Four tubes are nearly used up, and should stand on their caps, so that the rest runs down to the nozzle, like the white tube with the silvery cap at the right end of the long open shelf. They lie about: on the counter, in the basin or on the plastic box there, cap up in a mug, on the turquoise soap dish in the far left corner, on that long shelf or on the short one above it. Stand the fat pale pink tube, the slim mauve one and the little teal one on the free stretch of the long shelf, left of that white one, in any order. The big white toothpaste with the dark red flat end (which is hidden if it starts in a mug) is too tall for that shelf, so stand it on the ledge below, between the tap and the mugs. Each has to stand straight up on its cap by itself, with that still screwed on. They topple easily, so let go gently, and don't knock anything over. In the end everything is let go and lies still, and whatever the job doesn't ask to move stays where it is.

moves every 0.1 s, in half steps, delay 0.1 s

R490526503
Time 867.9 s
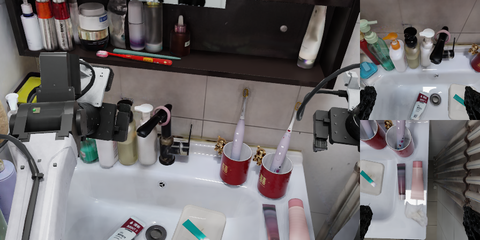C536 R581604371506590544599501483094 L466600390514554583598501483094

R480552507497498500500
R465592514497498500485
R455604527506498498485
R454614538514502495479
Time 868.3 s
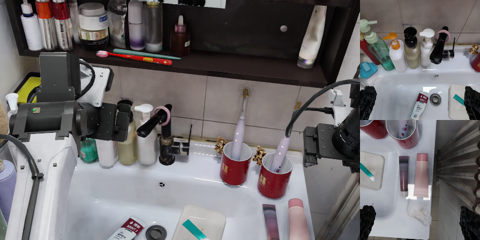C536 R576617371503593538599503487084 L466600390514554583598501483094

R460614550521506494486
R463618551515506493479
R464622545508504497486
R473612533496504498490
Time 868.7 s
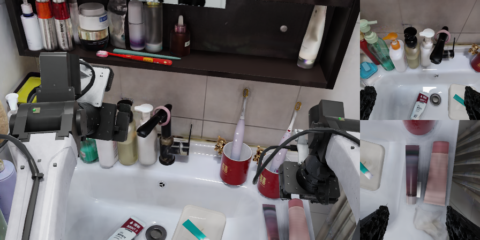C536 R567641373502594535599502490057 L466600390514554583598501483094

R480610523483504501500
R492586519480504500500
R497566515482504499500
R500534510490504497500
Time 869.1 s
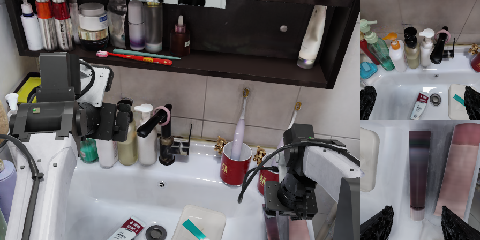C536 R564659375501597524600501490051 L466600390514554583598501483094

R499514506
R499500506
hold
hold
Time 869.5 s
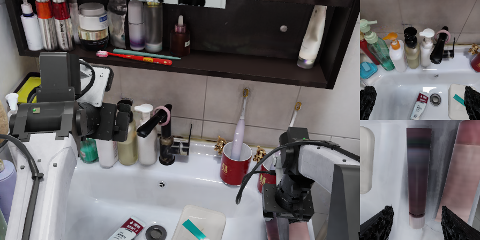C536 R564662376502598521599500490051 L466600390514554583598501483094

hold
hold
hold
hold
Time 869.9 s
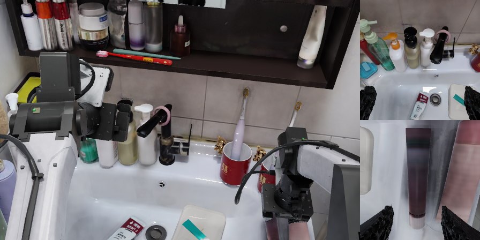C536 R564662376503598521599500489051 L466600390514554583598501483094

hold
hold
R500522503490498503500
R500548503480498503500
R498564501472498503500
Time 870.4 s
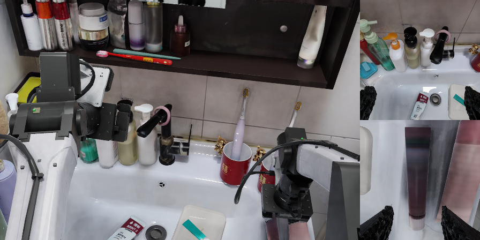C536 R564664377503598518599500488051 L466600390514554583598501483094

R499566498472498503500
R498550501480498503500
R498542501482500503500
R498522501490500503500
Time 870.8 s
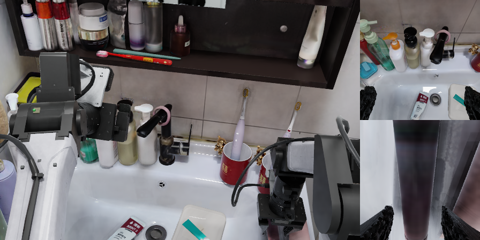C536 R564675376502600503599499489051 L466600390514554583598501483094

R498510501
R499500498498500501495
R499498498498500501495
R499498498498500501490
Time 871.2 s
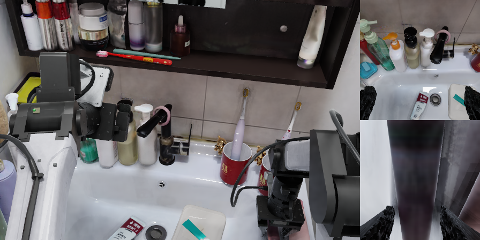C536 R564677377501600500599499489048 L466600390514554583598501483094

R499498498498500501490
R498500497498498501490
R499500496498500501490
R498500494498500501490
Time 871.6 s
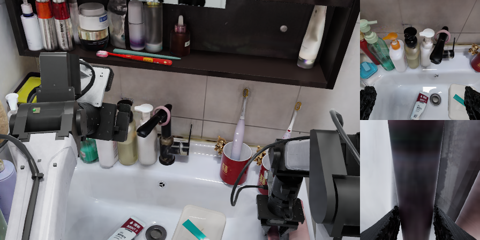C536 R564677377501600501599499489036 L466600390514554583598501483094

R498500494498498501490
R498500494498500501490
R498500494498500501495
R499500496498500501495
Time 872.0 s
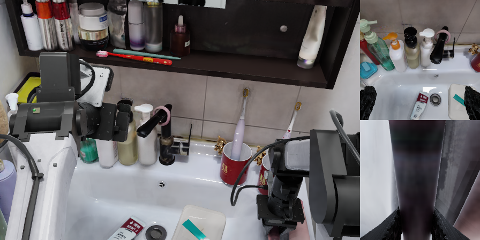C536 R564677377501600501599499489029 L466600390514554583598501483094

R498476491508498501495
R499450488519498498505
R499410483536498498500
R498380481550498497500
